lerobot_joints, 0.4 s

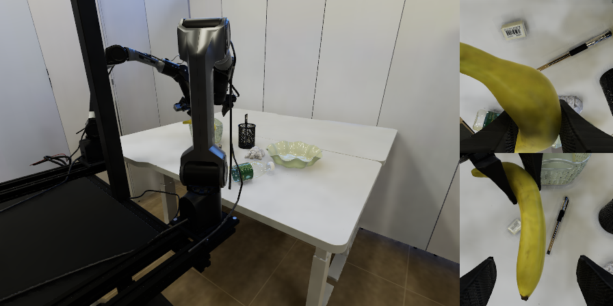R joints 33 95 -72 23 43 -42, 314 -23 198, 27 52 -81, 89 -46 0, 70. L joints -21 105 -81 -29 59 -103, 351 88 142, 5 -47 -88, 100 10 0, 32. Camera -314 -659 376, 70 62 -36, 66 -75 -1
{"right_j1.pos": 32.6, "right_j2.pos": 94.9, "right_j3.pos": -72.3, "right_j4.pos": 23.3, "right_j5.pos": 42.8, "right_j6.pos": -41.7, "right_grip.pos": 70, "left_j1.pos": -20.6, "left_j2.pos": 105.3, "left_j3.pos": -80.5, "left_j4.pos": -28.5, "left_j5.pos": 59.0, "left_j6.pos": -102.6, "left_grip.pos": 32}

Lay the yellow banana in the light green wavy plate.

{"right_j1.pos": 36.3, "right_j2.pos": 101.0, "right_j3.pos": -72.3, "right_j4.pos": 22.4, "right_j5.pos": 34.7, "right_j6.pos": -37.6, "right_grip.pos": 70, "left_j1.pos": -20.5, "left_j2.pos": 105.4, "left_j3.pos": -80.5, "left_j4.pos": -28.5, "left_j5.pos": 59.0, "left_j6.pos": -102.7, "left_grip.pos": 0}
